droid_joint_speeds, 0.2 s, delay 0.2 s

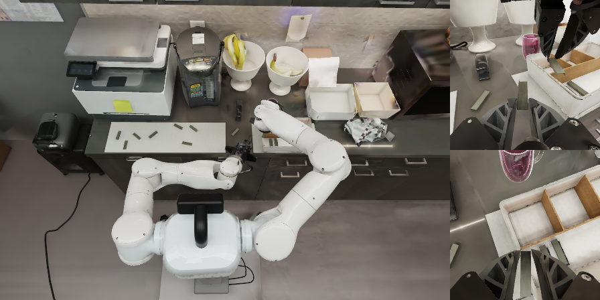R joints 33 -47 -46 -92 168 19 -56, 536 -276 95, 36 -16 -92, -37 -93 2, 11. L joints 25 -81 4 -99 -84 7 65, 470 -184 77, 82 -41 -40, -45 -89 0, 13. Camera -158 -44 1167, 48 -3 -88, -3 -100 2

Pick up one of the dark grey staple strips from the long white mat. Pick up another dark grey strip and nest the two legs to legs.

[0.02, 0.10, -0.03, 0.01, 0.00, 0.03, -0.04, 0.91, 0.03, -0.28, 0.00, 0.29, 0.01, -0.03, 0.02, 0.91]
